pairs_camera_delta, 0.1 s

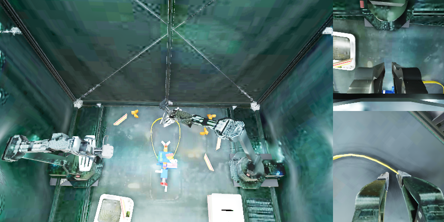R 5 54 1331, -30 12 94, 74 -59 32, 9. L -334 216 951, 6 44 90, -1 -90 44, 10. Camera 1231, 2 -44 -90

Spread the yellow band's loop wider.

R: position x=+0 y=-2 z=+0 rotation rx=+0.1 ry=+0.0 rz=-0.2 grip=+1 | L: position x=+0 y=+0 z=+0 rotation rx=-0.1 ry=-0.1 rz=-0.1 grip=-1
